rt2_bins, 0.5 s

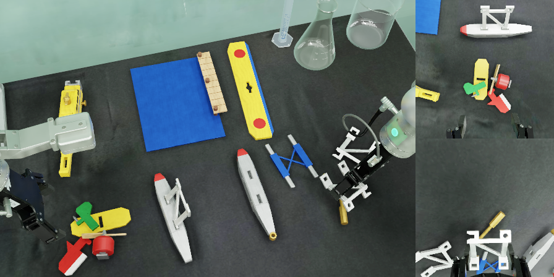R 421 -256 54, 5 28 -96, -44 87 23, 55. L 453 218 117, 1 -30 -95, -99 -14 3, 71. Camera 98 64 821, 51 -12 -85, -23 -97 0

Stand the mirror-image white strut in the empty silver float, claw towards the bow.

0 132 141 143 169 119 95 201 131 89 157 99 143 167 0
